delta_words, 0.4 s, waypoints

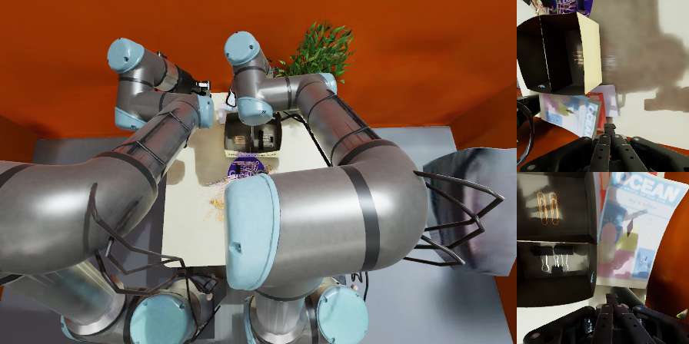R 74 777 489, 34 93 14, -1 -14 99, 0. L -148 764 505, 45 86 24, -89 44 8, 0. Camera 871, 2 95 32, 100 -2 0

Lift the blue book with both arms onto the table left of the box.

R right 0 close 1 L right 5 down 9 away 7 tipright 1 close 1
